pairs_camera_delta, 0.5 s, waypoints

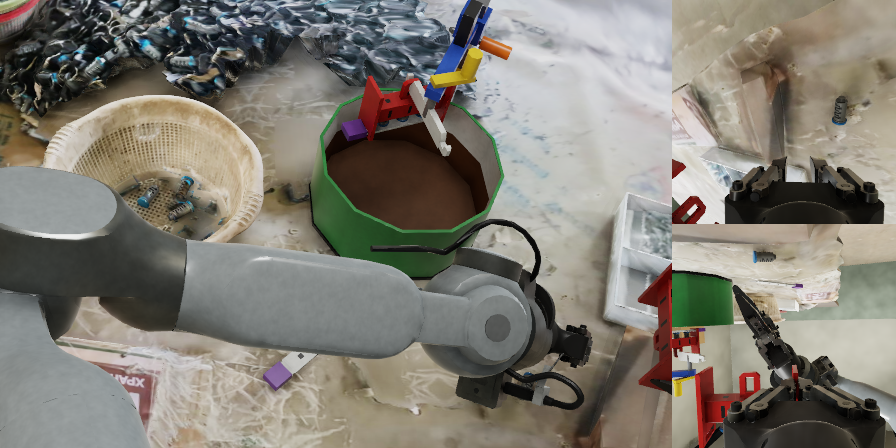R 318 153 789, -97 -25 1, -21 79 -58, 5. L 269 142 909, 55 25 80, -79 -16 59, 27. Camera 851, 14 -56 -82

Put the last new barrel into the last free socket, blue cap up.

R: position x=+0 y=+1 z=+0 rotation rx=+0.0 ry=+0.0 rz=+0.1 grip=-5 | L: position x=-43 y=+28 z=-3 rotation rx=-1.0 ry=-17.7 rz=+13.0 grip=+1
